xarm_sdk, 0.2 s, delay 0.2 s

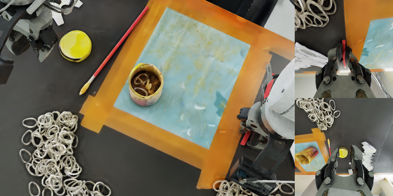R 430 -230 99, 28 2 -96, 0 -100 -2, 33. L 330 187 12, 1 0 -100, 3 -100 0, 8. Camera 538 39 643, -24 -10 -96, -51 86 4
right.set_servo_cartesian([429.9, -230.1, 99.0, -178.6, -16.3, -0.4])
right.set_gripper_position(231)
left.set_servo_cartesian([329.9, 186.6, 12.1, -179.9, -0.4, 1.7])
left.set_gripper_position(59)

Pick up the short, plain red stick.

right.set_gripper_position(225)
left.set_servo_cartesian([329.8, 185.4, 13.9, -179.9, -0.4, 1.7])
left.set_gripper_position(0)
